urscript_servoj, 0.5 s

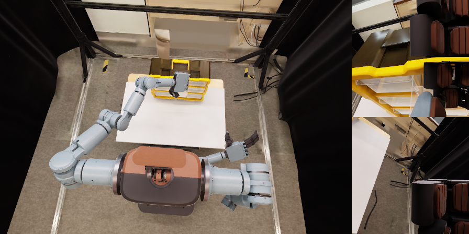R joints 89 -93 33 68 -96 -130 -38, 280 -418 234, 78 1 -63, -1 100 0, 145, tips -79 -43 124, -125 -204 91, -101 -217 86, -14 -82 62, 5 -92 52. L joints -152 -115 -93 31 -27 -54 -71, 571 -11 312, 51 64 -57, 63 -73 -26, 0, tips -65 89 89, -67 102 100, -38 91 81, -12 82 60, 8 92 53. Camera -25 -41 1327, 34 1 -94, 7 -100 2
servoj([1.5468, -1.6306, 0.5757, 1.1897, -1.6815, -2.2752, -0.6632]) # right
rq_move(1) # right
set_thumb([-0.079, -0.043, 0.124]) # right
set_index([-0.125, -0.204, 0.091]) # right
set_middle([-0.101, -0.217, 0.086]) # right
set_ring([-0.014, -0.082, 0.062]) # right
set_little([0.005, -0.092, 0.052]) # right
servoj([-2.6472, -2.0151, -1.6168, 0.5406, -0.4660, -0.9405, -1.2420]) # left
rq_move(255) # left
set_thumb([-0.065, 0.089, 0.089]) # left
set_index([-0.067, 0.102, 0.100]) # left
set_middle([-0.038, 0.091, 0.081]) # left
set_ring([-0.012, 0.082, 0.060]) # left
set_little([0.008, 0.092, 0.053]) # left

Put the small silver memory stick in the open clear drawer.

set_little([0.005, -0.092, 0.053]) # right
servoj([-2.6406, -2.0145, -1.6222, 0.5220, -0.4697, -0.9221, -1.2263]) # left
set_index([-0.067, 0.102, 0.101]) # left
set_ring([-0.012, 0.082, 0.061]) # left
